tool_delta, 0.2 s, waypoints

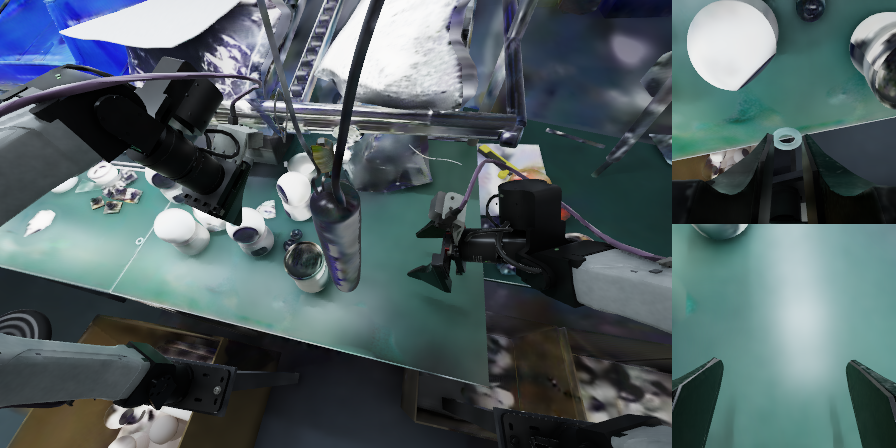R 110 486 211, -87 41 28, 32 4 95, 87. L -231 373 251, 13 96 24, 89 0 -46, 19. Camera 695, -9 86 51, 99 11 0

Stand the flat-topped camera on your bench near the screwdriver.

R490518450482502506501 L503549502497504510488
